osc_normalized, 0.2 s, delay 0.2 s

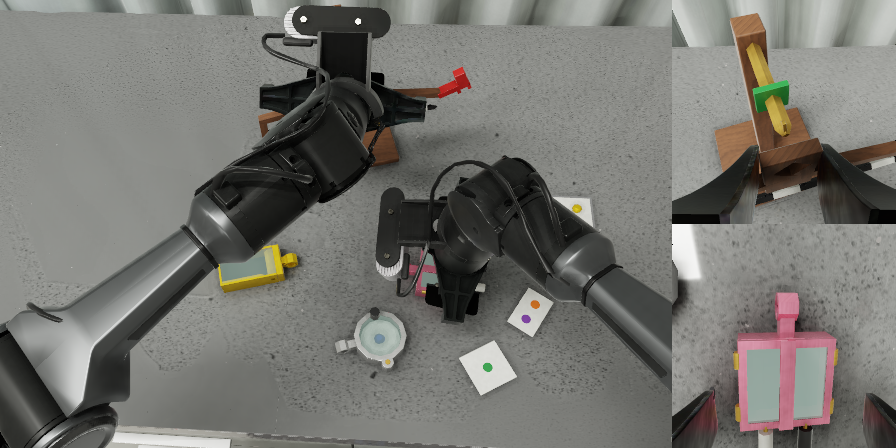R 299 -87 57, 17 6 -98, 98 -11 17, 75. L 424 29 206, 77 -4 -63, -5 -100 -1, 30. Camera -1 -5 715, 46 7 -88, 6 -100 -4

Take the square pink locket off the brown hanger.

[-0.001, -0.002, 0.001, 0.000, 0.000, 0.000, -0.50, 0.000, 0.001, -0.003, 0.000, 0.000, 0.000, 1.00]
